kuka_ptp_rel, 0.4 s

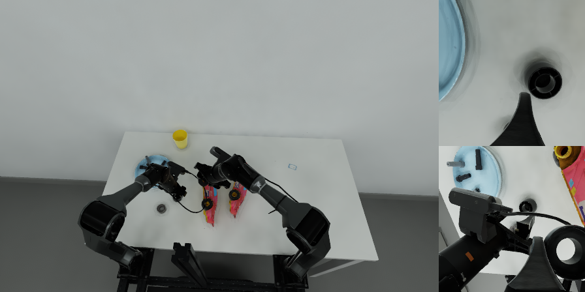R joints 48 98 -86 10 56 64, 263 38 227, 21 44 -88, -30 -82 -48, 45. L joints -21 92 -52 -6 47 8, 273 178 78, 11 -9 -99, -44 -90 4, 62. Camera -134 -39 1023, 57 3 -82, 5 -100 -1

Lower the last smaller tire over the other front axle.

R: PTP_REL {A1 6.00, A2 4.79, A3 -1.01, A4 -17.71, A5 -0.56, A6 5.07}
R: GRIP(33.7)
L: PTP_REL {A1 -0.30, A2 0.08, A3 0.08, A4 0.66, A5 -0.08, A6 -0.27}
L: GRIP(62.5)
